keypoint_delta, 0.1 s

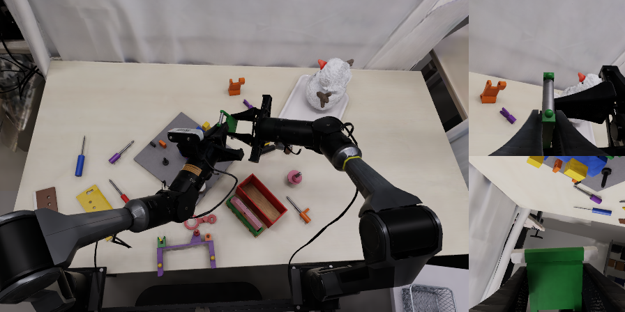R 69 629 367, -84 45 31, -19 30 -94, 39. L 35 603 345, 41 15 90, 84 -45 -31, 8. Camera 859, 10 91 41, 99 -11 0

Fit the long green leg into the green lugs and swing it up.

R500500500493512463508488537 L500500500494503502506496498
